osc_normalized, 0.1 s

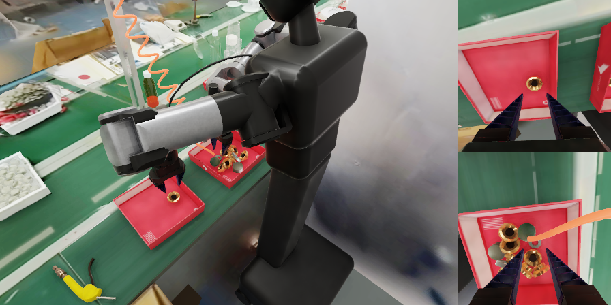R 264 53 48, -4 20 -98, 99 -9 -6, 49. L 246 314 75, 0 0 -100, -18 -98 0, 52. Camera -317 657 942, 44 -51 -73, -74 -67 2

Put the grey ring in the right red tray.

[-0.010, 0.008, -0.002, 0.004, 0.000, 0.021, 0.21, 0.000, 0.000, 0.000, 0.000, 0.000, 0.000, -0.02]
